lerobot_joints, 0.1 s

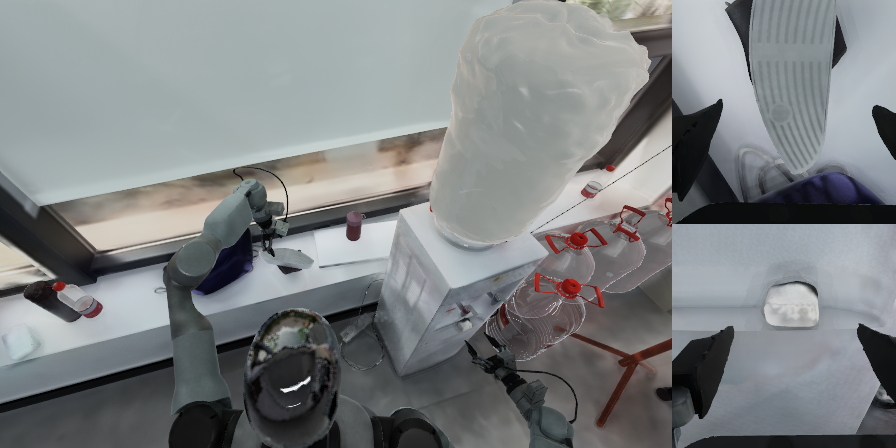R joints -125 41 75 92 60 16 -48, 330 -531 457, 89 37 -26, 38 -93 0, 76. L joints 133 70 -80 -41 -46 4 79, 653 206 503, -3 -14 -99, -99 15 0, 92. Camera -65 -62 1529, 64 3 -77, 4 -100 0
{"right_j1.pos": -125.2, "right_j2.pos": 40.8, "right_j3.pos": 75.4, "right_j4.pos": 91.5, "right_j5.pos": 60.4, "right_j6.pos": 16.4, "right_j7.pos": -47.9, "right_grip.pos": 82, "left_j1.pos": 132.6, "left_j2.pos": 70.0, "left_j3.pos": -79.8, "left_j4.pos": -41.3, "left_j5.pos": -45.8, "left_j6.pos": 3.7, "left_j7.pos": 79.0, "left_grip.pos": 100}

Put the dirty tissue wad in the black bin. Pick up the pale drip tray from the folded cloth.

{"right_j1.pos": -123.7, "right_j2.pos": 39.5, "right_j3.pos": 73.4, "right_j4.pos": 92.0, "right_j5.pos": 60.0, "right_j6.pos": 16.0, "right_j7.pos": -45.8, "right_grip.pos": 82, "left_j1.pos": 134.7, "left_j2.pos": 69.0, "left_j3.pos": -79.3, "left_j4.pos": -40.9, "left_j5.pos": -45.4, "left_j6.pos": 2.6, "left_j7.pos": 77.1, "left_grip.pos": 100}
